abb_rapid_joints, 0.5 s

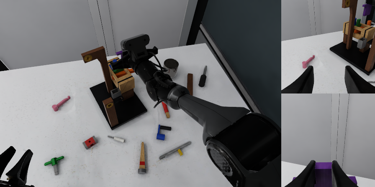R joints 21 118 -80 6 -27 0, 565 -83 250, 94 30 -13, 31 -95 1, 18. L joints -13 42 -9 16 -16 -23, 249 220 220, 93 -31 -20, -32 -95 -1, 40. Camera 81 -54 646, 57 -9 -81, -16 -99 0
T_ROB_R: MoveAbsJ [21.2,117.7,-79.5,6.0,-27.5,-0.2], vmax, fine, tool0;
T_ROB_R: g_MoveTo 17.8;
T_ROB_L: MoveAbsJ [-13.5,41.8,-8.6,16.0,-16.4,-23.5], vmax, fine, tool0;
T_ROB_L: g_MoveTo 39.5;

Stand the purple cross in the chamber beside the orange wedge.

T_ROB_R: MoveAbsJ [25.2,116.7,-75.9,12.9,-29.2,-4.7], vmax, fine, tool0;
T_ROB_R: g_MoveTo 0.0;
T_ROB_L: g_MoveTo 38.7;
